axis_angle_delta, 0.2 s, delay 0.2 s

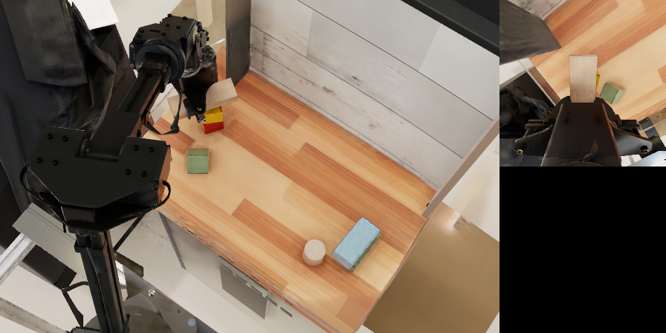R 302 148 81, 0 0 -100, -56 -83 0, 29. Camera 17 -154 870, 30 21 -93, 58 -81 0

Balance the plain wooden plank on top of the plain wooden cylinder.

position: -2.0 -6.2 2.5; rotation: -0.04 0.04 1.00 9.7; gripper: 0.0
